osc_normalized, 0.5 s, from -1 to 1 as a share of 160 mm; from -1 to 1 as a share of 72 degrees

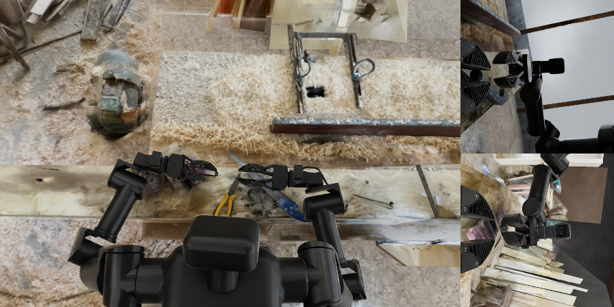R 335 -63 128, 10 99 -6, 99 -9 11, 25. L 341 34 130, -17 -99 -3, -97 17 -17, 15. Camera 11 -5 1263, 33 -2 -94, 0 -100 2

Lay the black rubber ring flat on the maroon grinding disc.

[-0.329, 0.002, -0.140, -0.129, -0.047, -0.220, 0.74, 0.030, 0.762, -0.107, 0.253, -0.289, -0.104, 1.00]
